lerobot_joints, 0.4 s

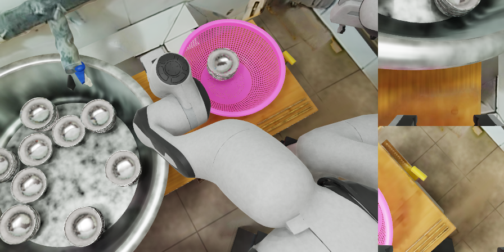R joints -53 -45 -27 -154 -21 111 63, 39 -511 343, -1 -1 -100, -99 -13 1, 78. L joints -23 14 -12 -122 6 155 -46, 517 -183 238, 26 -19 -95, 74 -59 32, 44. Camera 313 110 995, 11 -27 -96, -93 -37 0
{"right_j1.pos": -52.9, "right_j2.pos": -45.2, "right_j3.pos": -26.9, "right_j4.pos": -154.1, "right_j5.pos": -21.2, "right_j6.pos": 111.4, "right_j7.pos": 63.1, "right_grip.pos": 100, "left_j1.pos": -23.2, "left_j2.pos": 14.3, "left_j3.pos": -12.0, "left_j4.pos": -122.1, "left_j5.pos": 5.9, "left_j6.pos": 155.0, "left_j7.pos": -45.8, "left_grip.pos": 56}

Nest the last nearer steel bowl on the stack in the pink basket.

{"right_j1.pos": -52.9, "right_j2.pos": -45.2, "right_j3.pos": -26.9, "right_j4.pos": -154.1, "right_j5.pos": -21.2, "right_j6.pos": 111.4, "right_j7.pos": 63.1, "right_grip.pos": 100, "left_j1.pos": -9.5, "left_j2.pos": 17.8, "left_j3.pos": -12.4, "left_j4.pos": -116.7, "left_j5.pos": -4.0, "left_j6.pos": 152.1, "left_j7.pos": -22.6, "left_grip.pos": 56}
